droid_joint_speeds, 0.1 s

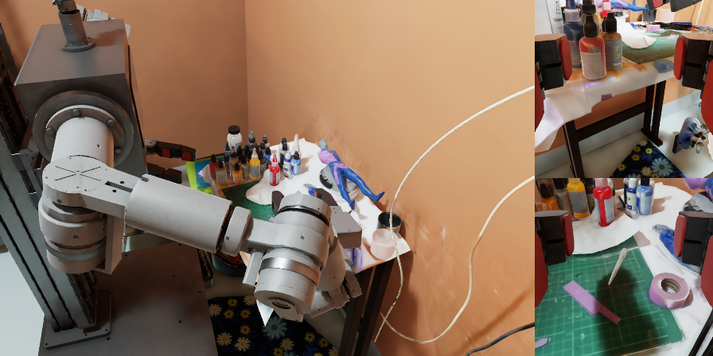R joints -15 63 114 65 55 61 -157, 480 -40 91, 12 93 -34, 99 -14 -5, 106. L joints 118 46 -3 -76 125 90 -141, 182 245 62, 88 -47 -9, -47 -88 -4, 106. Camera 139 -895 884, 22 75 -62, 96 -27 0

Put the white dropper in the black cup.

[-0.55, 0.28, 0.19, -0.62, 0.08, 0.18, -0.15, 0.00, -0.07, -0.17, -0.04, 0.02, -0.04, 0.02, -0.20, 0.00]
